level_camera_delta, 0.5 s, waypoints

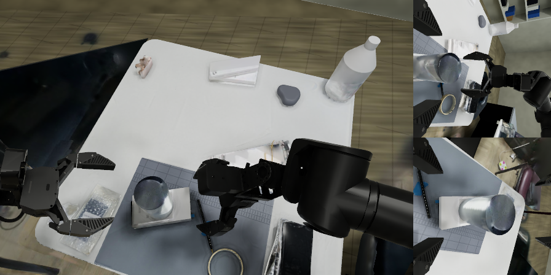R -27 645 160, -60 80 -3, -8 -3 100, 108. L -178 554 160, 90 43 12, 13 -1 -99, 108. Camera 759, 0 89 46, 100 0 0

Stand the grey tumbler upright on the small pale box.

done
